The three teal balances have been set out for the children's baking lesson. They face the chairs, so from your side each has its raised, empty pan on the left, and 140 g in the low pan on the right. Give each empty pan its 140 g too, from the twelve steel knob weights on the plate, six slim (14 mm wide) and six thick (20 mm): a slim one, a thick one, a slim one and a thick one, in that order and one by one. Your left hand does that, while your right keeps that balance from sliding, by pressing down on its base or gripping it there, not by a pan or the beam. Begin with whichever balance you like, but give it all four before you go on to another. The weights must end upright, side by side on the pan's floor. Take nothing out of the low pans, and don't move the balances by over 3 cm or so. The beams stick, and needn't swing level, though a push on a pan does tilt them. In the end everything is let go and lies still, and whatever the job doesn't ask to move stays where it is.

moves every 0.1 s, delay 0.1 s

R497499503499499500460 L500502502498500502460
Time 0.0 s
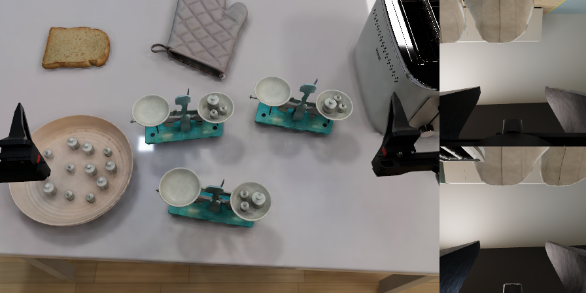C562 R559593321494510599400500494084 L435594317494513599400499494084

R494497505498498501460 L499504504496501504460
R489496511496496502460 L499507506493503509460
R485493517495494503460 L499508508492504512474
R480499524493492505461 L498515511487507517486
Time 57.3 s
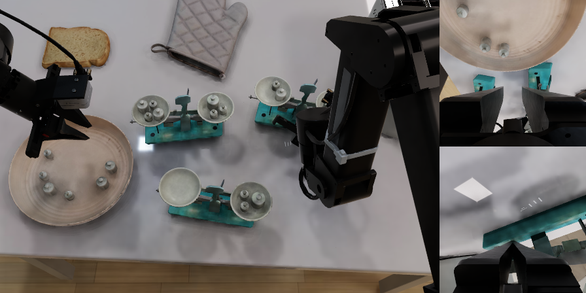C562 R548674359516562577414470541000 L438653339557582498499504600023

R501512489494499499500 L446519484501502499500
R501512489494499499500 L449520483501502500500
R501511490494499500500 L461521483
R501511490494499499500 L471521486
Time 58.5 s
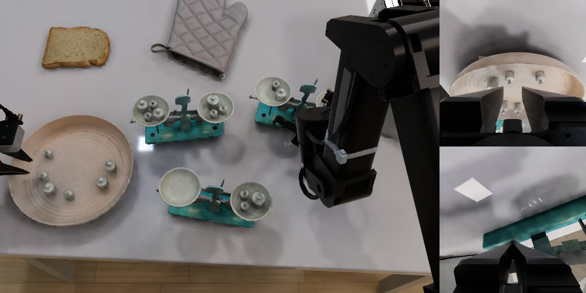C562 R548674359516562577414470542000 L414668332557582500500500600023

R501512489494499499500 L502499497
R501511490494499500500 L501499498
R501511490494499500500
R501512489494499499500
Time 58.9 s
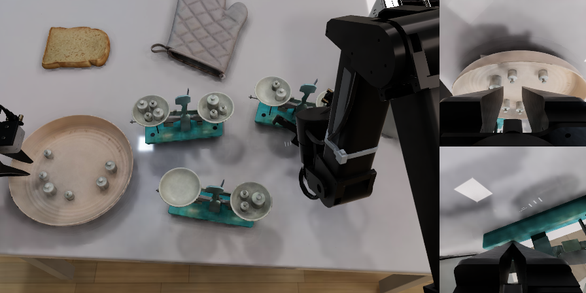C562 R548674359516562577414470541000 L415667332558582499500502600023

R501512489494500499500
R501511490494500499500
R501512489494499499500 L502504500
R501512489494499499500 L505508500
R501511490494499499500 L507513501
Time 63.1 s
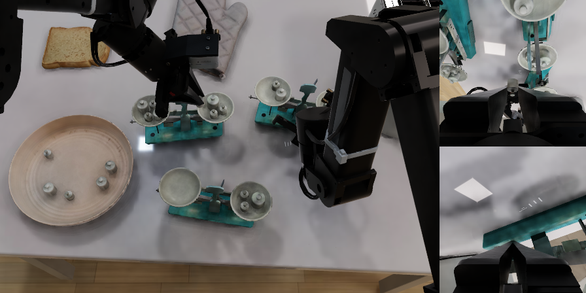C562 R548674359516562577414471542000 L499640352558581492503507600014

R501511490494499499500 L558501525504497502500
R501511489494499499500 L553504525504496501500
R501512489494499500500 L542510520503497501500
R501511489494499500500 L533514516502497501500
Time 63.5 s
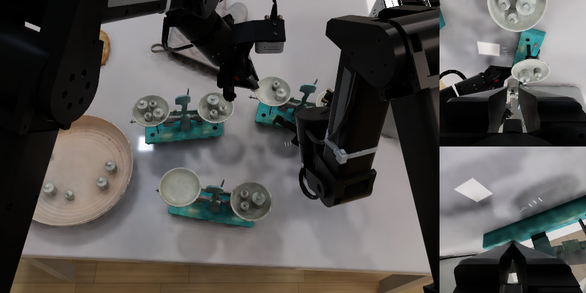C562 R548674359516562577414470542000 L519641360557582496502504600014

R501511490494499499500 L518519511
R501511490494500499500 L508523508
R501511489494500499500 L502520508
R501512489494499499500 L501515508504499499500
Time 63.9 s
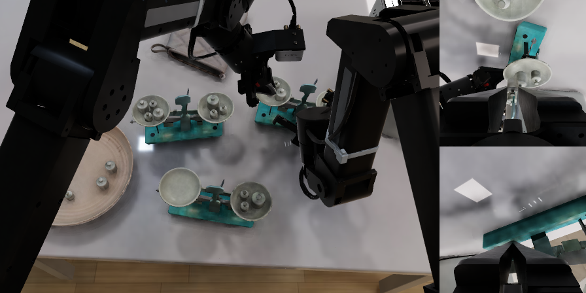C562 R548674359516562577414470541000 L525649362556583496500505600014

R501512489494499499500 L502509507504500499500
R501511490495499499500 L501508507503500499500
R501511489494499499500 L501506506
R501512490494499499500 L501504507503500499500
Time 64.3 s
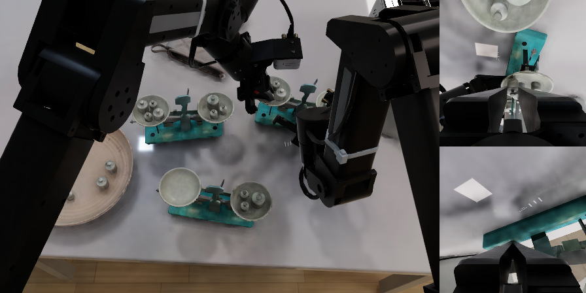C562 R548674359516562577414470541000 L525654362556583496500505600014

R501512489494500499500 L502501507503500499500
R501512489494500499500 L501501506
R501512489494499499500 L501499506
R501512489494499499500 L501499506
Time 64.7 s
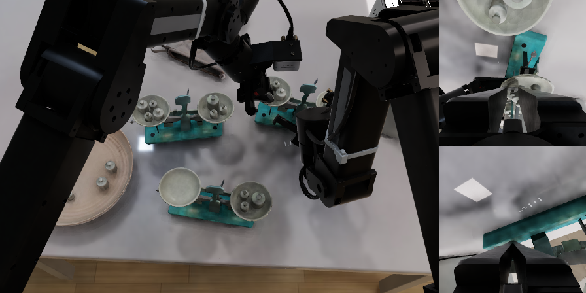C562 R548674359516562577414470541000 L525655362556583497500504600014

R501511490494499499500 L501499506
R501511489494499499500 L501499506
R501512489494499499500 L501499505
R501512489494499499500 L500500504
R501511490494500499500 L500500502
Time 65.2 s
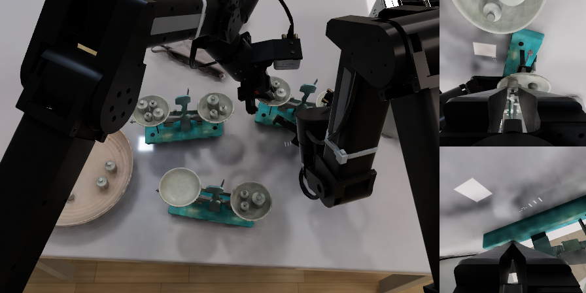C562 R548674359516562577414470541000 L525654363556583498500503600014

R501511490494500499500
R501512489494499499500
R501512489494499499500
R501511490494499499500
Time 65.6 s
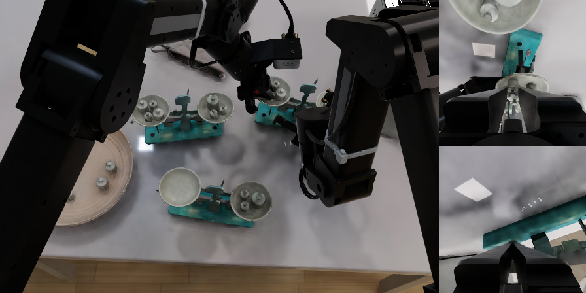C562 R548674359516562577414470542000 L525654363556583498500502600014

R501511490494499499500 L500501500500500500514
R501512489494499499500 L500502500
R501512489494499499500 L500500500
R501511490494499500500 L499499500500500500492
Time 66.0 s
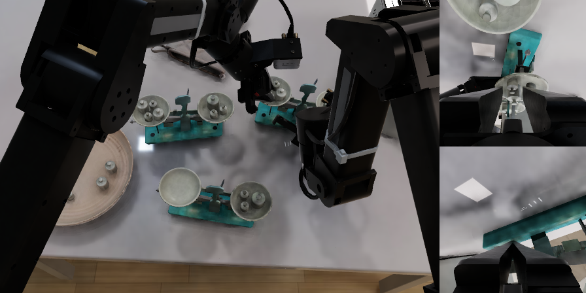C562 R548674359516562577414470542000 L525655364556583499500502600026

R501511490494499500500 L497489500500500500491
R501512489494499499500 L496480500500500500494
R501512489494500499500 L487477496
R501511490494500499500 L478480492
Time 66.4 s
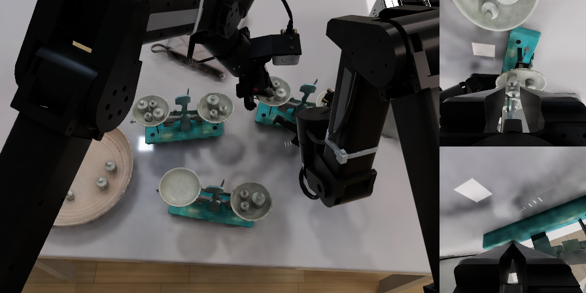C562 R548674359516562577414470541000 L524651363556583499500501600019

R501511489494499499500 L463484484499500502500
R501512489494499499500 L454484479499501502500
R501512490494499499500 L447484475500501503500
R501511490494499499500 L443486473500502503500
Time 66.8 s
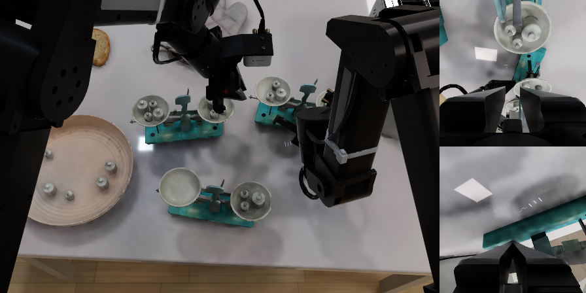C562 R548674359516562577414470541000 L509645356553585498499503600018

R501511489494499499500 L440492473500502502511
R501511489494500499500 L438496474500503502511
R501511490494500499500 L437502477499503500507
R501512489494499499500 L438504478499503498500
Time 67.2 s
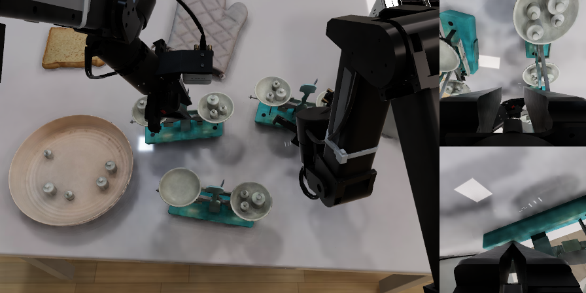C562 R548674359516562577414470542000 L485644346550587497500504600028

R501512489494499499500 L437507478499502497500
R501511490495499499500 L439508479499502497500
R501511489494499499500 L440509480500502496500
R501511489494499499500 L440511479500502495500
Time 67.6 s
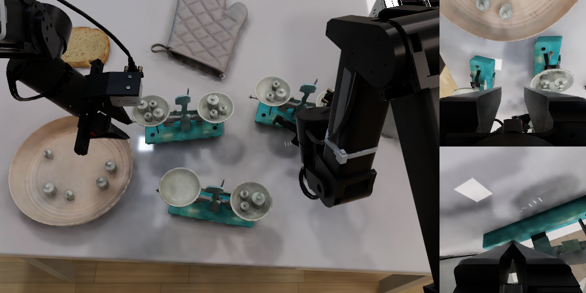C562 R548674359516562577414470541000 L459647339551586497500504600028

R501512489494499499500 L440515478499502495500
R501512489494499499500 L442516477500502495500
R501511490494500499500 L445518478500502495500
R501511490494500499500 L448519480501501496500
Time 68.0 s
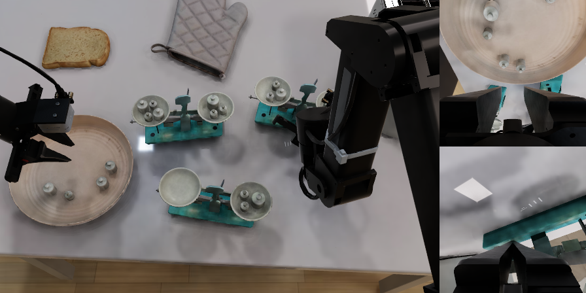C562 R548674359516562577414470541000 L435654332554584498499503600028

R501511490494499499500 L461520482501501497500
R501511490495499499500 L471521483
R501511490495499500500 L487519488
R501511490494499500500 L496516492
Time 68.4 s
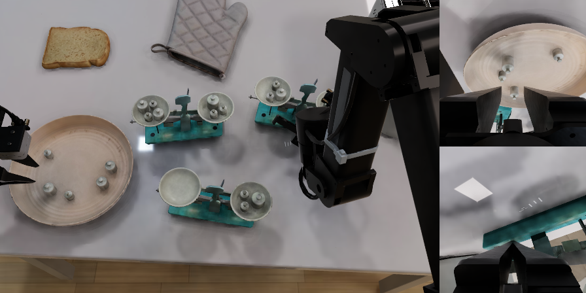C562 R548674359516561577414470542000 L419663326557582500499501600028

R501511490494499499500 L502507496
R501511490494499499500 L502501497
R501511490494499499500 L502498497
R501511490494499499500 L503498496
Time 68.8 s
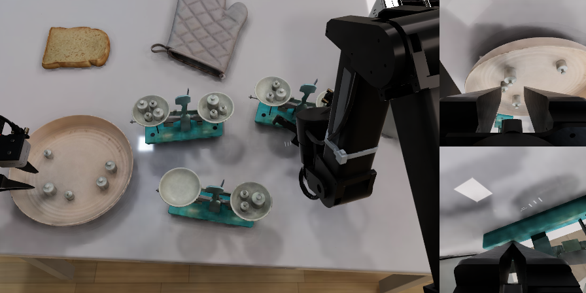C562 R548674359516562577414470541000 L418666325557582500500500600028

R501511490494499499500 L503498495
R501511490494499499500 L503498495
R501511490494500500500 L503498496
R501511490494499500500 L502499497
R501511490494499499500 L501499498
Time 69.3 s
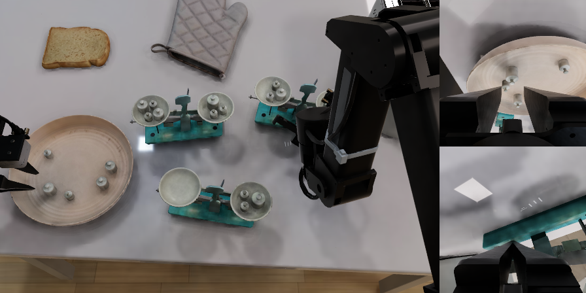C562 R548674359516562577414470542000 L419666325557582499500501600028

R501511490494499499500
R501511490494499499500
R501511490495499499500
R501511490495499499500
R501511490494500499500 L502504501
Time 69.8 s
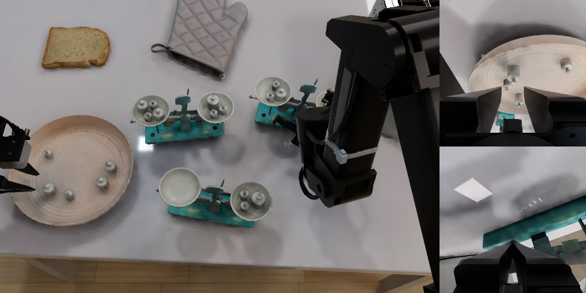C562 R548674359516562577414470541000 L419666324557582499500502600028

R501511490494500499500 L505508501
R501511490494499499500 L508513501
R501511490494499499500 L509516500
R501511490494499499500 L507514501
